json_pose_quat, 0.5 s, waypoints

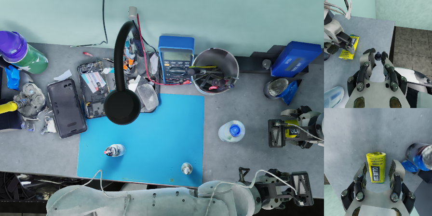R 331 -302 26, 4 29 -96, 100 2 5, 66. L 183 -289 86, 14 -85 -50, -99 -17 1, 15. Camera 290 1 890, 11 6 -99, 1 -100 -6
{"right": {"position": [0.331, -0.302, 0.026], "rotation": [0.089, -0.689, -0.709, -0.119], "gripper": 0.066}, "left": {"position": [0.183, -0.289, 0.086], "rotation": [0.324, 0.664, -0.556, 0.380], "gripper": 0.015}}

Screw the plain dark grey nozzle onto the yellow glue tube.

{"right": {"position": [0.328, -0.295, 0.018], "rotation": [0.083, -0.689, -0.709, -0.126]}, "left": {"position": [0.180, -0.280, 0.091], "rotation": [0.323, 0.665, -0.556, 0.379], "gripper": 0.000}}
